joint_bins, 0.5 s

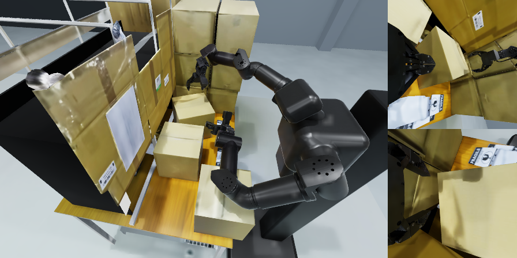R joints 77 -132 -46 -19 -6 -53 52, 540 -609 262, 22 -16 -96, 89 43 13, 103. L joints -60 7 -89 -100 47 35 30, 405 -299 224, 53 -74 -40, -84 -40 -38, 0. Camera 361 552 1041, 11 -69 -72, -99 -16 1

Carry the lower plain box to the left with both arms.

150 123 127 133 131 138 106 255 128 116 127 147 124 122 122 0
